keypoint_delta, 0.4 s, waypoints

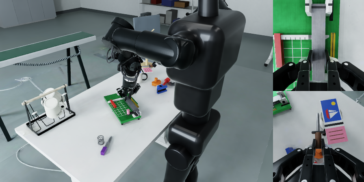R 116 560 1260, -57 82 -4, -5 1 100, 16. L -54 649 997, -13 96 26, 89 0 45, 27. Camera 704, 0 52 86, 100 0 0

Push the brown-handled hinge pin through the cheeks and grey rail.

R432524437505496481497496447 L500500500500500500500500500
